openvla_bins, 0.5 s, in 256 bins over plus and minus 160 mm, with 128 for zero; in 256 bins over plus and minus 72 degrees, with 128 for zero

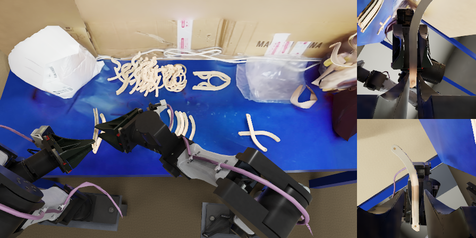R -202 29 708, -84 -28 47, 8 78 62, 28. L -225 63 675, 75 -52 41, -18 -76 -62, 9. Camera 815, 1 -33 -94

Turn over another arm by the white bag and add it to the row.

128 127 128 129 128 128 0 128 128 127 128 128 128 0
